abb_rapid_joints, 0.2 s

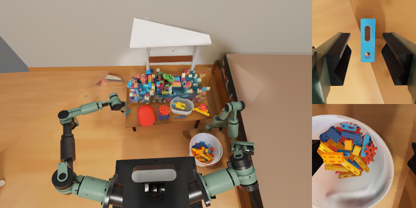R joints 127 -67 -71 -101 28 143 8, 403 -463 4, -2 1 -100, 0 -100 -1, 75. L joints 6 61 -7 -84 -78 76 -53, 595 231 27, 20 -6 -98, -30 -95 -1, 32. Camera -130 -16 1263, 54 0 -84, -5 -100 -2
T_ROB_R: MoveAbsJ [126.9,-66.8,-71.2,-100.8,28.5,143.4,8.1], vmax, fine, tool0;
T_ROB_R: g_MoveTo 75.4;
T_ROB_L: MoveAbsJ [6.2,61.3,-6.8,-83.8,-78.1,75.7,-53.2], vmax, fine, tool0;
T_ROB_L: g_MoveTo 31.7;

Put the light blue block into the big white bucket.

T_ROB_L: MoveAbsJ [6.9,61.5,-6.5,-83.5,-77.6,75.1,-53.1], vmax, fine, tool0;
T_ROB_L: g_MoveTo 33.8;
